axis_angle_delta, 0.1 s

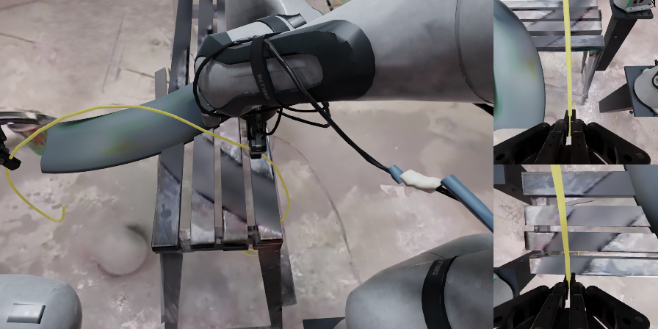R 336 -83 1062, -2 -4 -100, 100 0 -2, 6. L 326 384 1067, -3 -48 -88, -100 3 1, 6. Camera -128 -18 1605, 62 -7 -78, -7 -100 3

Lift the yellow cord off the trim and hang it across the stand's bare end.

right position: -0.1 1.4 -0.8; rotation: -0.88 -0.44 -0.16 2.9; gripper: 0.0
left position: 0.1 0.2 -4.4; rotation: -0.95 -0.19 0.24 4.2; gripper: 0.0
